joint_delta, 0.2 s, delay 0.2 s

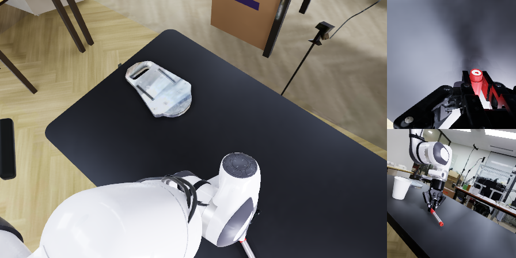R joints 15 31 -20 -126 -9 148 118, 515 -94 21, -13 -25 -96, 91 -41 -1, 19. Camera 370 -47 838, 35 29 -89, 64 -77 0

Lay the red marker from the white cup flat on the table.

R506513496505486516500481
